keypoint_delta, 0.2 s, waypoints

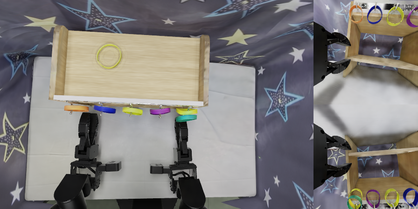R 124 738 -16, -4 4 100, 7 -100 5, 54. L -218 719 1, 4 3 100, 13 99 -3, 54. Camera 852, 4 100 6, 100 -4 0

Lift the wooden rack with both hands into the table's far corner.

R490518506494497501486487496 L510537504523491498542499494
